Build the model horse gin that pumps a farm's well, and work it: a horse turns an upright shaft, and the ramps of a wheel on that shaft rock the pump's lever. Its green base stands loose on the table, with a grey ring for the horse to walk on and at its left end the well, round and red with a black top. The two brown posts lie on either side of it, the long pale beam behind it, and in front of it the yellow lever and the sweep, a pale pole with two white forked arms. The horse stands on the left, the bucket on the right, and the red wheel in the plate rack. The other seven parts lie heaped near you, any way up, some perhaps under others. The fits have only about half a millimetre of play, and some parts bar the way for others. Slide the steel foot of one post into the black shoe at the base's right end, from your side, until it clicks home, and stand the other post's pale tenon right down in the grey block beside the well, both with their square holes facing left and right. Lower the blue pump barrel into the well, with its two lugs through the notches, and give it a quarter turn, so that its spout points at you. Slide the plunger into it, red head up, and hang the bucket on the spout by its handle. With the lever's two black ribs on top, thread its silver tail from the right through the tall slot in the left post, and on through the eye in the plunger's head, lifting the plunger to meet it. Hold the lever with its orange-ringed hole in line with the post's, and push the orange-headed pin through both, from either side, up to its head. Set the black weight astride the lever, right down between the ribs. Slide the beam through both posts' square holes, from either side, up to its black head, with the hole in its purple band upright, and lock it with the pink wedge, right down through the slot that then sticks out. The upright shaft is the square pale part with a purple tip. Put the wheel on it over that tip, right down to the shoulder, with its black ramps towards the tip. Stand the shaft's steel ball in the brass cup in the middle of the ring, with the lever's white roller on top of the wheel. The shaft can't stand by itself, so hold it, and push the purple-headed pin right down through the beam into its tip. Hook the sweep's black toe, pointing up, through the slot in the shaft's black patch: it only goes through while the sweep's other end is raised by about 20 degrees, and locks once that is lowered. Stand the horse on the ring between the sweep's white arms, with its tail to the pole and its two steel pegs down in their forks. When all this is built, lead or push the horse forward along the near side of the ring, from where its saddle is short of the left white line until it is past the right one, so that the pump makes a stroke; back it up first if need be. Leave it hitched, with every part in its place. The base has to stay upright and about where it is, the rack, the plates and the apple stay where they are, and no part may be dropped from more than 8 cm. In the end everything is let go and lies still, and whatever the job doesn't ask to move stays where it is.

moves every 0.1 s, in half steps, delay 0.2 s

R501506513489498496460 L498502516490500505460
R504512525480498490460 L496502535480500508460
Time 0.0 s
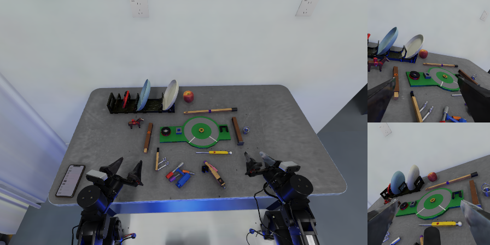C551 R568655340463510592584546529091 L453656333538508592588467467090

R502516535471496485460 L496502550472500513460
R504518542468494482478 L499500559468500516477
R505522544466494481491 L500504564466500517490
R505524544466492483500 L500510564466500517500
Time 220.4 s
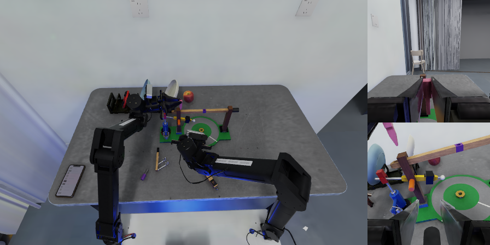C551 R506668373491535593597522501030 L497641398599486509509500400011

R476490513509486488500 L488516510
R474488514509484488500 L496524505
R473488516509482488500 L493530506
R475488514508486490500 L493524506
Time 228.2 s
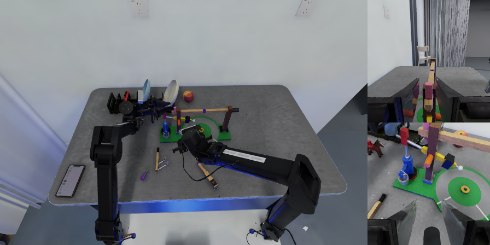C551 R507672365477565572593494535035 L485653402598490517517499401022

R530514471474498490500 L448506519505472510500
R531514469474498490500 L446510520506470513500
R534516461469496486500 L438512518505464515500
R527512472476498489500 L453504517507472511500
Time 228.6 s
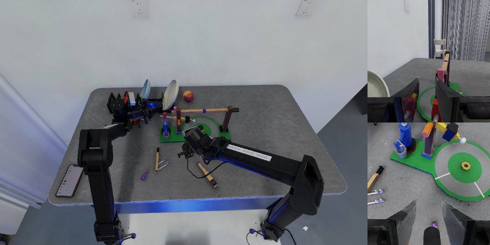C551 R512676358481580557592494539035 L475656404594498533533500406022

R528514470474498488500 L450506520506472513500
R535520464469496486500 L446510519505468517500
R540522455464494482500 L432510522503460520500
R543524452460494481500 L430510523503456520500
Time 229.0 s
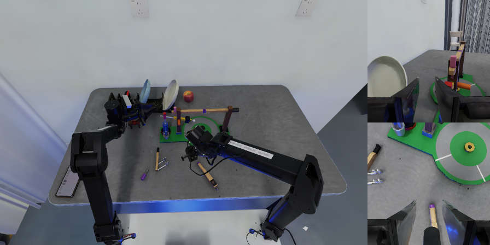C551 R517679352485590542590495543035 L465660406586506550550502413022

R541522451460494481500 L434510523503456520500
R543522452460492481500 L436508523505458521500
R542522449462492482500 L437506526505458521500
R544520450460492481500 L436506528503458520500
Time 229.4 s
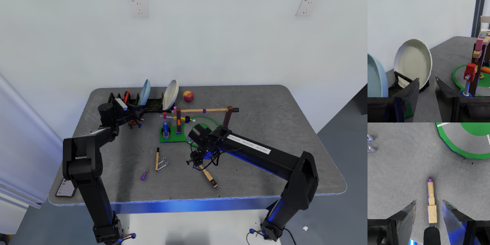C551 R524683344494598518588497548035 L453665410569517570570508429022

R542520449460492481500 L440506529503458520500
R544522450460494481500 L442506530503458520500
R537540458471494485500 L443504532506460519500
R530558466480496490500 L448502532506460519500
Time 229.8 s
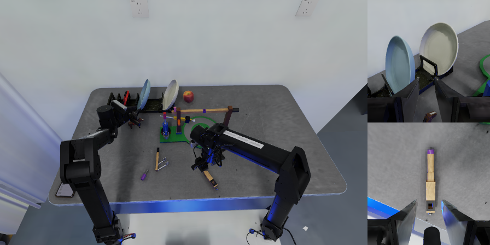C551 R530688335505600494585499552035 L443670414547527584584516448022

R516546480489498494500 L463494525506472513500
R507518494 L462494528505470515500
L455498536505466517500
R506498496 L447504544506458519500
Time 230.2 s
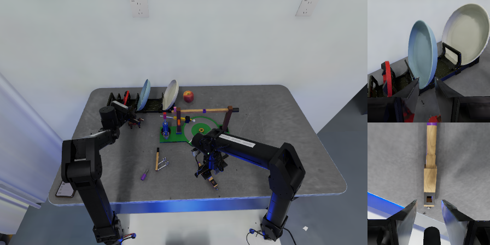C551 R533696332509599486584500554035 L436674418527532591590524465022

R506498496 L446504548505458521500
R506496496 L448500553506460519500
R505496498 L452496550506464517500
R503498497 L462494539506470513500
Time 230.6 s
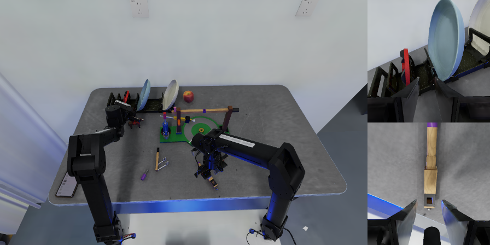C551 R534696331509599486584500554035 L427679426501535594593535486022

R503498499 L474490535505482508500
L482486536509490505500
L486486533509492503500
L486484527508494503500
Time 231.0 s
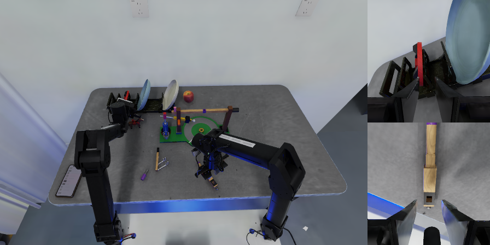C551 R534696331510598485584500554035 L423682432488536592591540496022

L489478524508494501500
L489480524508496501500
L490484522508494503500
L490484522508496503500
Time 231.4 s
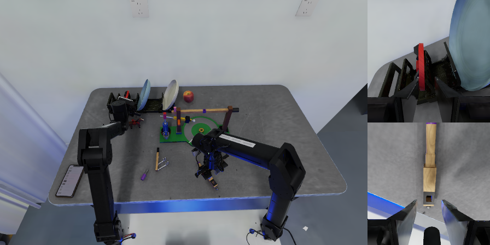C551 R534696331510598485584500554035 L421684435486536592591541498022

L488480521508494501500
L492478516508496501500
L494478511508496501500
L495478509508498501500
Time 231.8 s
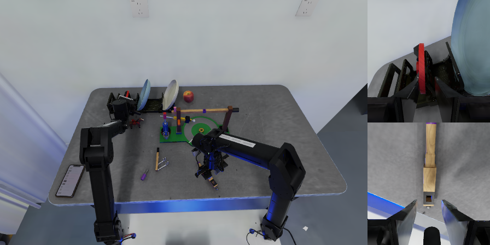C551 R534696331510598485584500554035 L421685438485536592591542499022

L493476508508496501500
L495476509508496501500
L495476509508498501500
L496480505508498501500
L499488504
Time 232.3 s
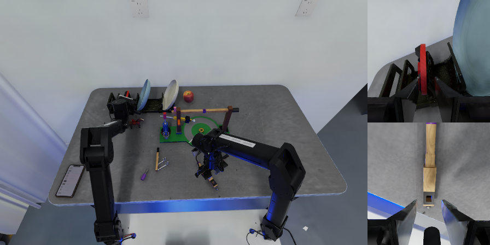C551 R534696331510598485584500554035 L420683438484535592591542500022

L499492502
hold
hold
hold
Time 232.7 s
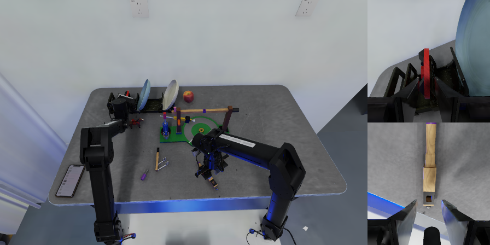C551 R534696331510598485584500554035 L420682439483533593591542502022

R501516496496500499500 L494508521
R502530494493500495500 L491514537
R503536492493500495500 L489524536
R502534494494500498500 L490524526
R502532494494500498500 L494516521
R501530496 L498512518
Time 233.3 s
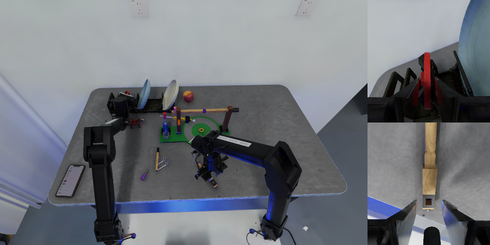C551 R535700330512598482584500554035 L418684445482532593591542503022

R501524496496500499500 L499512515
R501516498 L498512510
R501516496 L499508504
R502518494 L499506502
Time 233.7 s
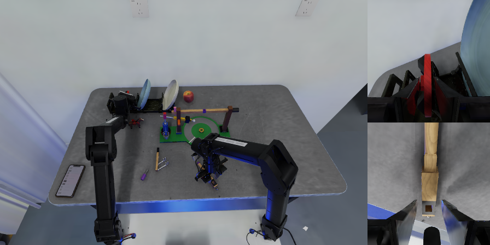C551 R535704329513597480585500553035 L418685448483532593591542502022

R502520494 L498506499
R500518496 L498506499
R499512497 L500506500
R499508497 L498506499
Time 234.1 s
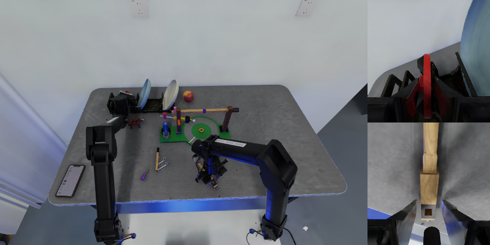C551 R536707329513597480585500553035 L418685449483532593591542502022

R499506497 L498506499
R499506497
R499506497
R499506497
